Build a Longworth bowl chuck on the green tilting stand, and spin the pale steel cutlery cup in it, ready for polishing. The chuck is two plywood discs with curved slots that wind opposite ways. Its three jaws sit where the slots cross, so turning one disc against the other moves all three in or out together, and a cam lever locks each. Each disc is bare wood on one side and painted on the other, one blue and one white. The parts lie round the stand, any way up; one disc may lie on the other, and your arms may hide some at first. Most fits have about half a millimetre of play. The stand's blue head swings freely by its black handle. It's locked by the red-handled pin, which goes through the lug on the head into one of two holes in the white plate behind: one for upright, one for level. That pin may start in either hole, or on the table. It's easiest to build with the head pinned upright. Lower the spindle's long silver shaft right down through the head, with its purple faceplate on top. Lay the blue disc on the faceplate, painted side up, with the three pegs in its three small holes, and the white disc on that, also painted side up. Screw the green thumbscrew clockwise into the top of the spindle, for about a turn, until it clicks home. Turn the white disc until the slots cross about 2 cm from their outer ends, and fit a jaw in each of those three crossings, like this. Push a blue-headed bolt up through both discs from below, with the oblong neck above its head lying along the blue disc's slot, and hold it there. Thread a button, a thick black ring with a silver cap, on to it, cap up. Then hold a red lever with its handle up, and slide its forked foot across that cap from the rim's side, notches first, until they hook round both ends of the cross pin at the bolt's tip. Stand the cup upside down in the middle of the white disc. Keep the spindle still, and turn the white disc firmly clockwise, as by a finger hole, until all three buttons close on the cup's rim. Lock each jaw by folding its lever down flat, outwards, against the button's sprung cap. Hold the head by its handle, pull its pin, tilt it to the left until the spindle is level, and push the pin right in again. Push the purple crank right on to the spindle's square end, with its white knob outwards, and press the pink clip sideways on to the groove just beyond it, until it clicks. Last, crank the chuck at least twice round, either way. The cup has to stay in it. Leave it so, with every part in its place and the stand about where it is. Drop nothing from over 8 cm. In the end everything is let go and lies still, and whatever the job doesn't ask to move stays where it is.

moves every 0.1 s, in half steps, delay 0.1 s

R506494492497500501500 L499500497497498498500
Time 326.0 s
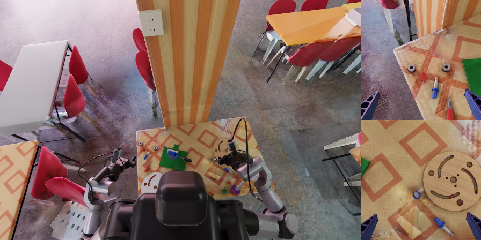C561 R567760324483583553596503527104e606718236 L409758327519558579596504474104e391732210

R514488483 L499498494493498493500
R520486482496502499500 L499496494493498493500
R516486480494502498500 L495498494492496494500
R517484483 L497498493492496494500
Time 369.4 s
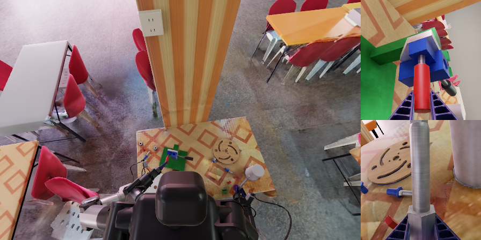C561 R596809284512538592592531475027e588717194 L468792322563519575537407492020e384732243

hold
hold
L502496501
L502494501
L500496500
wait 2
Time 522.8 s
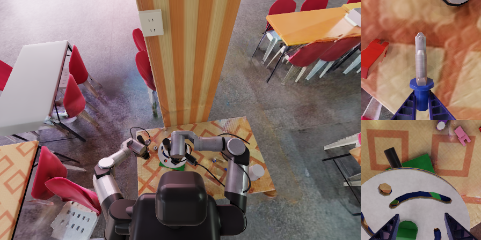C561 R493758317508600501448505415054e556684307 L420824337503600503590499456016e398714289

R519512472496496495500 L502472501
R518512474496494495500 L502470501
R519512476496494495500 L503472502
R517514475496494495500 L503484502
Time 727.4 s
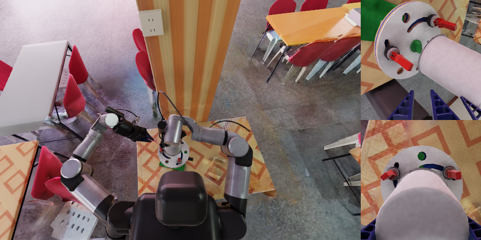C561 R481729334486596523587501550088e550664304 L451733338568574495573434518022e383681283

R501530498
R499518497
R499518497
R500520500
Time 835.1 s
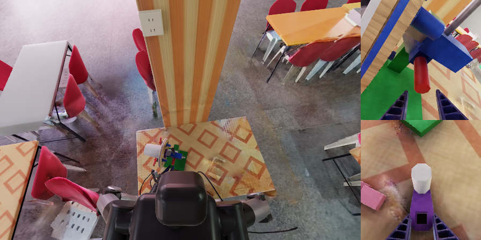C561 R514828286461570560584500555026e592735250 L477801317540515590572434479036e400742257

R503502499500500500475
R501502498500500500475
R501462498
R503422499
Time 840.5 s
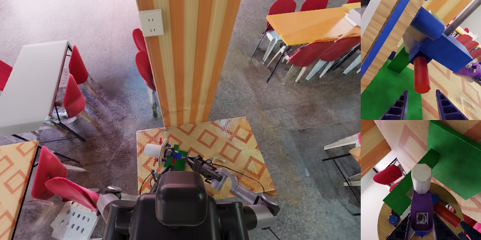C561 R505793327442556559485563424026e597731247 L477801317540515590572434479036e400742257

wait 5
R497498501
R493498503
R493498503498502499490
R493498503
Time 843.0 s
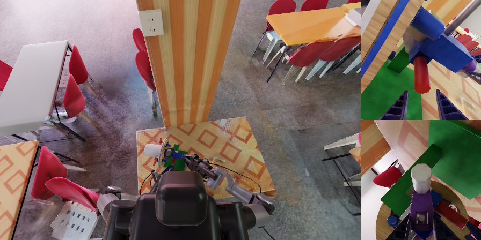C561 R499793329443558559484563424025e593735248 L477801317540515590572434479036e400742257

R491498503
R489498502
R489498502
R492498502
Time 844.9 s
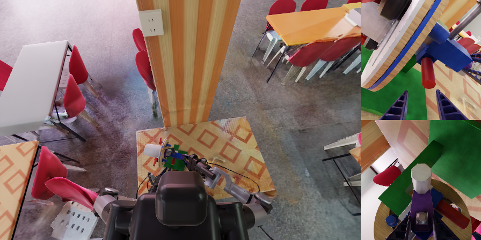C561 R497793330443557559484563424025e591736249 L470799312537515592573434482036e396741254

L478496482500496500500
L477496484e485496475
L474498485499496502500e483494476
L472498488497494501500
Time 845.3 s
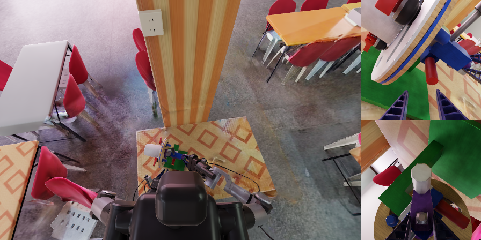C561 R497793330443557559484563424025e591736249 L465799309535515593573434483036e393739251

L476494486
L473494486500496500500
L476496486500496500500
R498500499500500500516 L477496487498496499500
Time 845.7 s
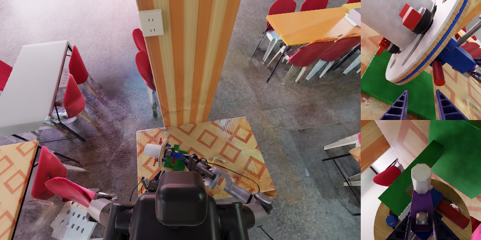C561 R497793330443557559484563424025e591736249 L460797307532516594574434486036e390737248

R498500499500500500516 L475496490498494499500
R500500500498500499512 L475494490
L472494491500496500500
L472496491500494500500
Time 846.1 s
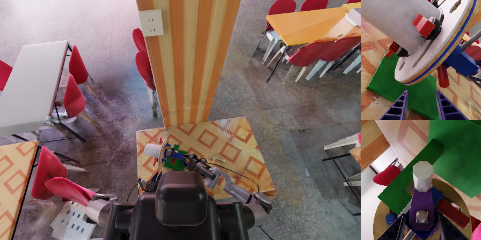C561 R496792330443557559485563424039e591736249 L454796305528516595574434489036e388736247

L475496490
L475494490498496499500
R507494493 L473494493500494500500
R515486486 L475494497
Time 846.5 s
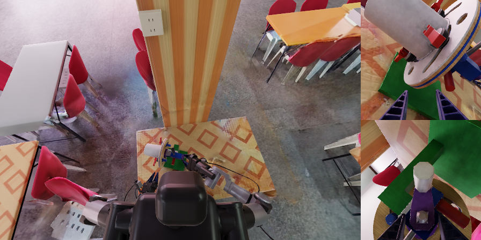C561 R497792329443558558485563424039e592736248 L449795304525516596574434492036e385734245

R519484484 L474494499500496500500
R519484484 L474494499500494500500
R517484483501500498500 L474494499498494499500
R517484485 L471494500500494500500
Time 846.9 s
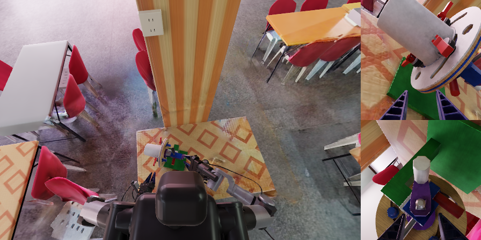C561 R500789325443558558486563424039e595733246 L443794304522516596575434494036e384732244

R517482485 L471492500500494500500
R511490491 L484496499
R506496495504496498500 L484496506500496500500
R506496495505492496500 L477494508500494500500
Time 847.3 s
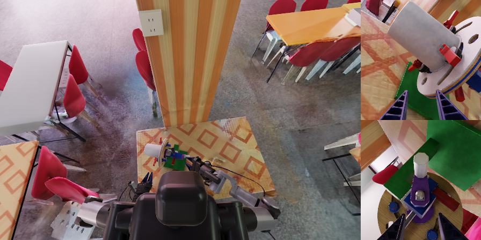C561 R502786323443558558487564424039e598730244 L439793304519516597575434496036e382729244

R506496492505492493500 L473492511500494500500
R501494491505492493500 L473492511500494500500
R501494491505492493500 L473492511500494500500
R503496492505492493500 L475492512501494498500
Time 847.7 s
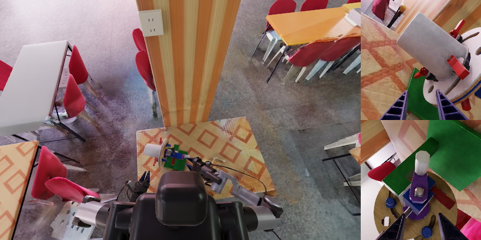C561 R503785321442558557494567426039e600727245 L433791306515516598575434499036e380727244

R503496492503492495500 L476492510501494498500
R502498494505492496500 L477494516
R501500496506492495500 L481494521500494500500
R502502494505492493500 L481492524502494501500
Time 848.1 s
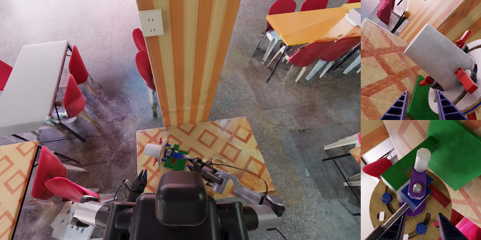C561 R503785320441559555501569428039e602725247 L428790309511516598575434502036e379725245

R501500496505492493500 L484492523502496501500
R501500496506492495500 L481494524500496500500
R499500494506492495500 L482494522500496500500
R501502496503492495500 L484494520500494500500
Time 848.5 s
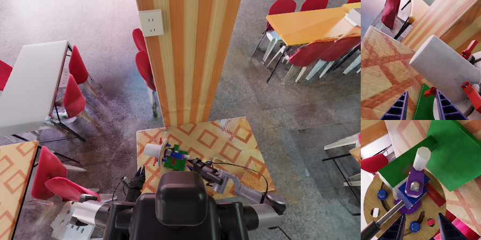C561 R504785319440559554508572431039e603723248 L424789313508515598575434504036e378724246

R500502490510484490500 L492496512
R500504486514476483500e509480518 L499498504
R500506483515472481500
R500506486517474483500
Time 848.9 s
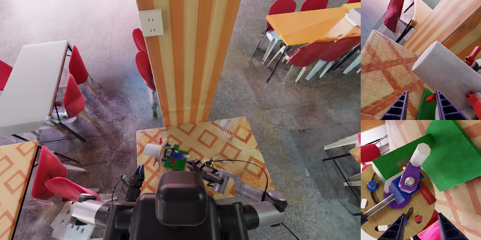C561 R504786316438561550526576440039e604719252 L423788315506515599575434506036e378723247

R500508483517474483500
R500506483516472484500
R500506483516472484500
R501510484516472484500
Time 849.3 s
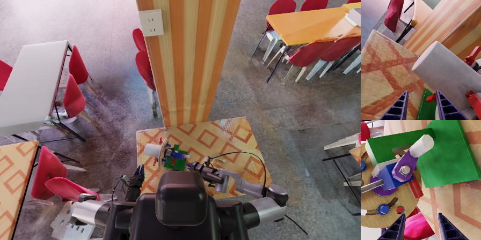C561 R504788312437563545546577457039e605714258 L423788315506515599575434506036e378723247

R500510483516472484500
R500510486516472484500
R501510484517472485500
R501510484517472485500
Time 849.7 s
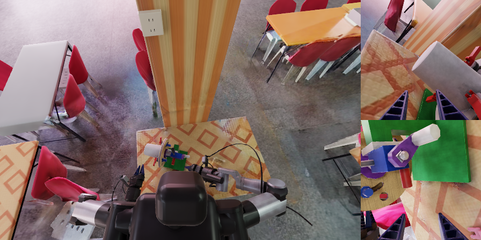C561 R503790309435565539562575478039e605710263 L423788315506515599575434506036e378723247

R501512484516472484500
R500512486517470485500
R501512484516470487500
R501512484516472487500
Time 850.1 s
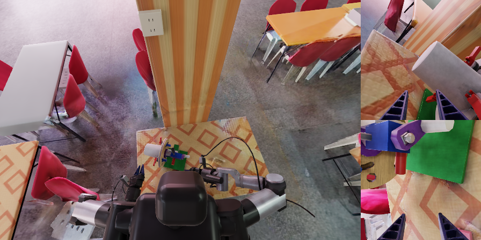C561 R503792305434567533572569502039e604706269 L423788315506515599575434506036e378723247

R501514484516472487500
R501514484516470487500
R500514486516470487500
R500514486516470487500e490496518
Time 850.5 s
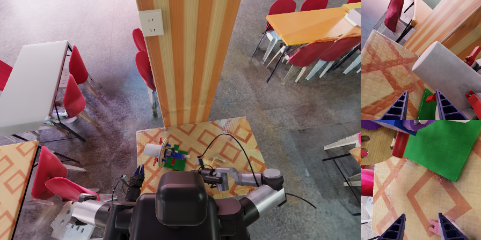C561 R504795301434570527575560526039e602704273 L423788315506515599575434506036e378723247

R500516483516470487500e491498516
R499516484515472489500
R500516486517470490500
R502516487517468490500
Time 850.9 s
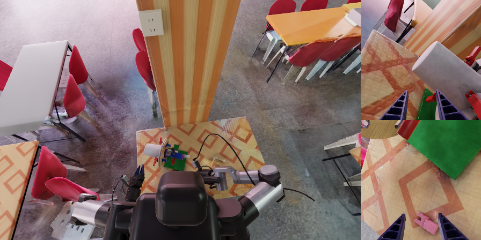C561 R504798298435573521571549550039e600703278 L423788315506515599575434506036e378723247

R501518484515468489500
R499518484515470489500
R500518483517470490500
R501518484516468491500
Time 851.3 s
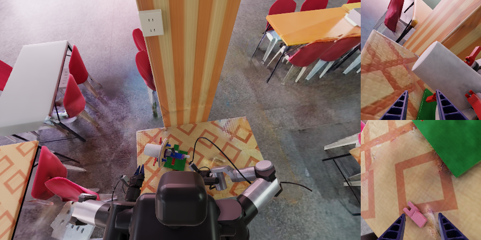C561 R503802294437576515561537571039e596701283 L423788315506515599575434506036e378723247

R501520484514468490500
R500520486514468490500e488508511
R501520484514468490500e489514505
R499520487513470492500
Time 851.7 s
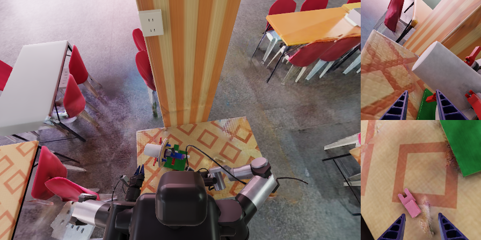C561 R504806291439579508543524587039e593702286 L423788315506515599575434506036e378723247

R499520487513470492500
R502520487513472492500
R501514491509480494500e497514498
R500512493508482496500e500516493
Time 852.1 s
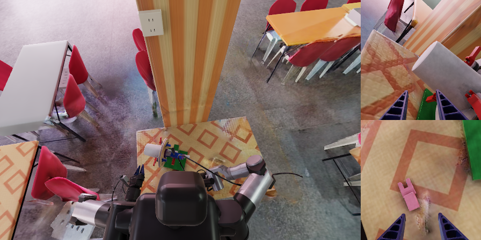C561 R504810287443582503526515596039e589703289 L423788315506515599575434506036e378723247

R499512494508484496500
R498514492508482496500
R499510494507486497500
R501510496504488498500e503514492
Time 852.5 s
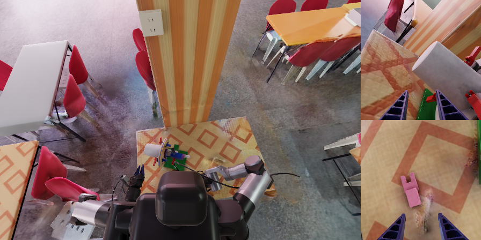C561 R504812286445583501515509598039e588705289 L423788315506515599575434506036e378723247

R501510496504488498500e504516491
R499508497504490498500
R499508497505488496500
R501508496504490498500e501514491
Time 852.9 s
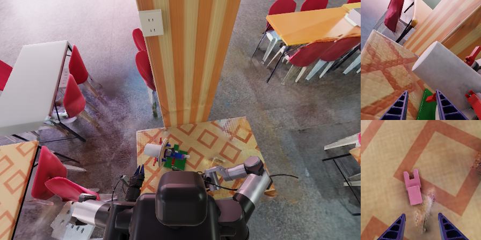C561 R504814285446584498506506600039e588707288 L423788315506515599575434506036e378723247

R501508496504492498500e507518486
R500508500503496499500
R497506501503494499500
R499506497503492499500
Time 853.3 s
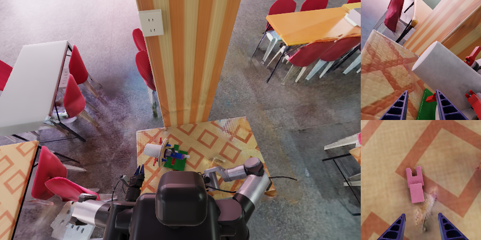C561 R504815284447585497501504600039e588709287 L423788315506515599575434506036e378723247

R499506497504492498500e505516489
R499506497502494497500e506518485
R497506498500496500500
R497506501503494499500
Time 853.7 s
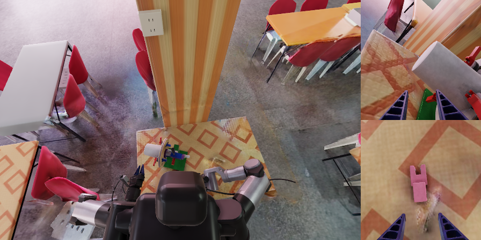C561 R504817283449586496495502600039e588712286 L423788315506515599575434506036e378723247

R499506497503494499500
R499506497503492499500e502512490
R501508498504492498500e504516488
R499504502
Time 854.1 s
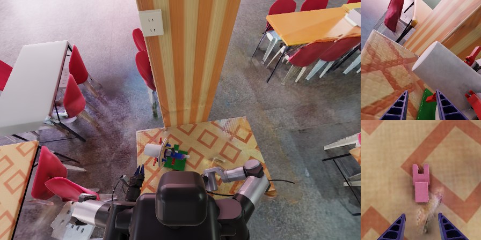C561 R504818282450586495490500599039e588713285 L423788315506515599575434506036e378723247

hold
hold
hold
R492510502
R486520500
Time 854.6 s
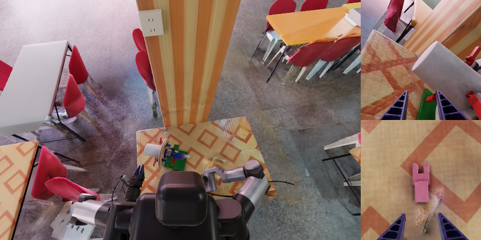C561 R503819282450586495489499599039e588714285 L423788315506515599575434506036e378723247

R482524497
R486522500
R487522498
R487524501
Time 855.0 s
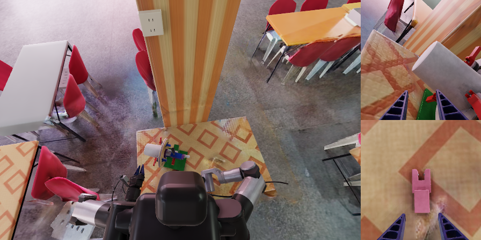C561 R500824282450587495489499599039e585719285 L423788315506515599575434506036e378723247

R486522500e489528488
R488522499e491528484
R492514497
R496506499
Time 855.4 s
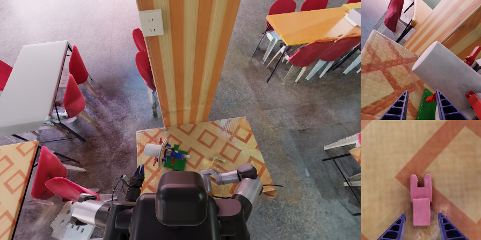C561 R498828282450587495489500599039e582723283 L423788315506515599575434506036e378723247

R496504502
R497504501500498500460
R500502500500498500460
R500500500500500500476
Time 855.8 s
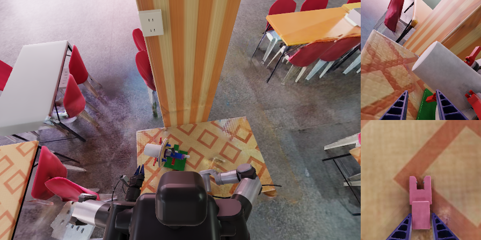C561 R497828282450587495489499599019e582723283 L423788315506515599575434506036e378723247

R500500500500500500482
R500500500500500500482
R501500498500500500482
R500460500
R500420500
R493440503e520478499
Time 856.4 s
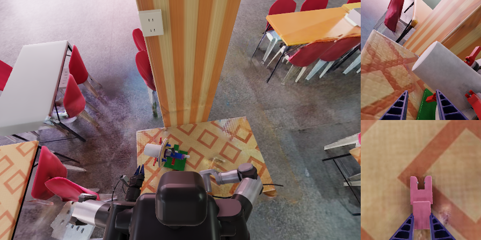C561 R498821282451587495489499599019e583721284 L423788315506515599575434506036e378723247

R494482498e507500493
R501500496
hold
hold
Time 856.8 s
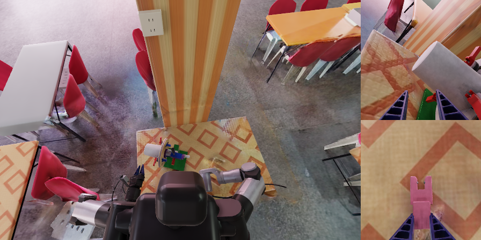C561 R497818282450587495489499599019e586719283 L423788315506515599575434506036e378724247

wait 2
R497490501492512502490 L511500495506506512500
R493480500483526503490 L524500490513510524500
R493482503489520502490 L520502489510506517500
R494484501489518502490 L517502490510506517500
R493482500485526504490 L522502489513510524500
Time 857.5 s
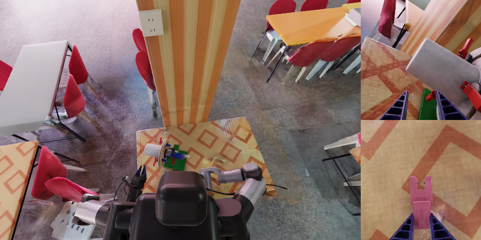C561 R496815282448585494504509599019e587719283 L427787314510508599584446496036e380727246

R493486503491518503490 L518504488509506516500
R493488500488518504490 L517504490509506518500
R493484503482526505490 L525502488512510525500
R495488504489518502490 L520502489509506516500
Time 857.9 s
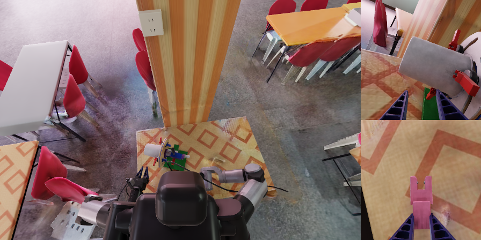C561 R495812282445583494520520596019e588719281 L432788312516502599591461486036e383731246

R492486504489518502490 L518502491510506517500
R491482503485526504490 L524502487513510524500
R495486504489518505490 L517502490509508516500
R496488502488518504490 L518502491510506517500
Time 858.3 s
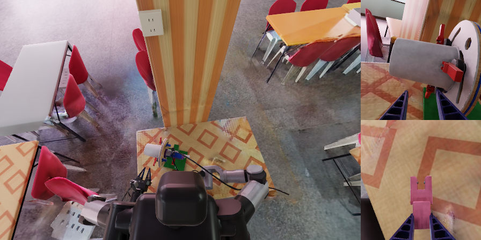C561 R494809282442581495533529590019e590718280 L435788310521497598594474479036e385733246

R494484505483524503490 L525500488515508525500
R494488505488518504490 L520502489507508517500
R494488505488518504490e507508486 L518502491507508517500
R494484505483526503490e510510482 L525500488515510525500
